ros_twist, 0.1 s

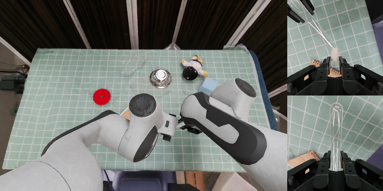R 367 -190 130, -14 31 -94, -92 -39 0, 19. L 334 -69 131, -4 -17 -98, -96 27 -1, 18. Camera 226 -18 826, 37 1 -93, 3 -100 0

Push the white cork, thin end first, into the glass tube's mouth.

right_twist: {linear: {x: 0.000, y: 0.000, z: 0.000}, angular: {x: 0.00, y: 0.00, z: 0.00}}
right_gripper: {position: 0.000}
left_twist: {linear: {x: -0.004, y: -0.003, z: 0.014}, angular: {x: -0.05, y: -0.03, z: 0.62}}
left_gripper: {position: 0.000}
